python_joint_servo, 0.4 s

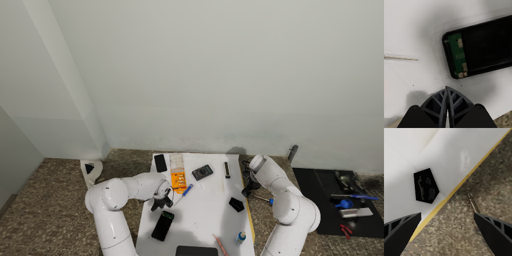R joints 43 -68 -82 -79 95 39 46, 475 -301 135, 1 0 -100, 71 -70 1, 79. L joints 140 67 -110 -103 -45 4 -41, 397 198 38, 0 0 -100, -86 50 0, 3. Camera -75 16 1179, 70 3 -71, 6 -100 2
right.servo_j([0.757, -1.184, -1.432, -1.377, 1.665, 0.682, 0.797])
right.gripper.move(0.079)
left.servo_j([2.441, 1.162, -1.913, -1.793, -0.791, 0.073, -0.707])
left.gripper.move(0.003)

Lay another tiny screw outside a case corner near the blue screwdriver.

right.gripper.move(0.080)
left.servo_j([2.485, 1.165, -1.909, -1.786, -0.779, 0.082, -0.670])
left.gripper.move(0.000)
